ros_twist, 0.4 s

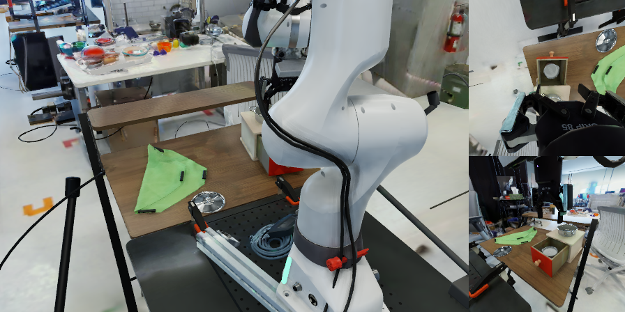R 522 -204 201, 4 3 -100, 15 99 3, 90. Camera -445 389 743, 77 -35 -53, -41 -91 0

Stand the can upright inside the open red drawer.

twist: {linear: {x: -0.002, y: 0.000, z: 0.000}, angular: {x: 0.00, y: 0.00, z: 0.00}}
gripper: {position: 0.091}
